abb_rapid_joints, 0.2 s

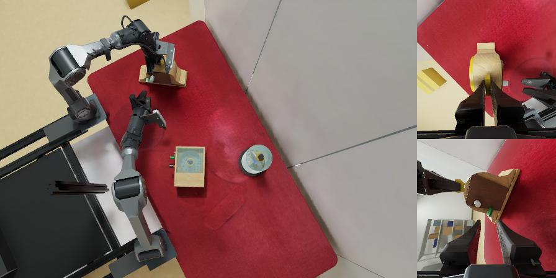R joints 75 133 -78 41 -32 41, 242 239 109, 57 73 -38, 4 -49 -87, 31. L joints 9 100 -75 -8 64 45, 351 320 174, 9 -9 -99, -57 -82 2, 9. Camera 283 -223 1397, 8 14 -99, 88 -48 0
T_ROB_R: MoveAbsJ [74.6,133.2,-77.8,40.6,-32.4,41.1], vmax, fine, tool0;
T_ROB_R: g_MoveTo 31.0;
T_ROB_L: MoveAbsJ [8.8,100.5,-74.8,-7.7,64.0,44.6], vmax, fine, tool0;
T_ROB_L: g_MoveTo 9.1;

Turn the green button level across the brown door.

T_ROB_R: MoveAbsJ [73.5,128.3,-70.3,34.9,-34.8,33.8], vmax, fine, tool0;
T_ROB_R: g_MoveTo 31.8;
T_ROB_L: MoveAbsJ [8.8,96.5,-73.0,-6.5,63.0,29.2], vmax, fine, tool0;
T_ROB_L: g_MoveTo 0.0;
